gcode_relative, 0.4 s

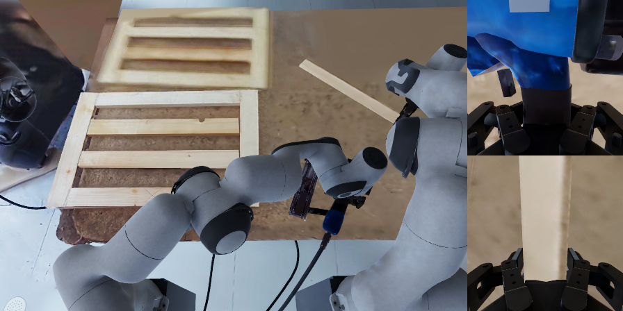R 604 -593 125, 0 0 -100, 73 -68 0, 53. L 322 -342 27, 0 -1 -100, -48 -88 1, 14. Camera -43 25 1069, 47 1 -88, -1 -100 -2

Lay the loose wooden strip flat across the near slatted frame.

T1 G91 G1 X0.0 Y0.0 Z0.0 A0.0 B0.0 C0.0 S13.2
T2 G91 G1 X-0.9 Y-0.1 Z0.2 A0.0 B0.0 C0.0 S0.2
